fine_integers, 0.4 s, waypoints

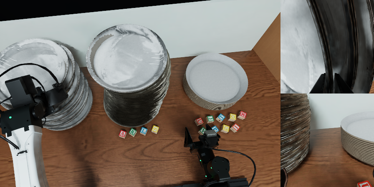R 243 -235 176, 99 6 -8, 6 -100 -6, 92. L 383 369 317, 59 32 -74, -67 -32 -67, 12. Camera 54 11 912, 46 -3 -89, -10 -99 -2
24264,-23515,17573,-22435,11,-20722,9240,38299,36889,31739,-20947,13012,-4707,1197

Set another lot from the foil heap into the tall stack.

24265,-23513,17600,-22425,10,-20732,9240,38395,36883,32001,-20760,13058,-4780,1128
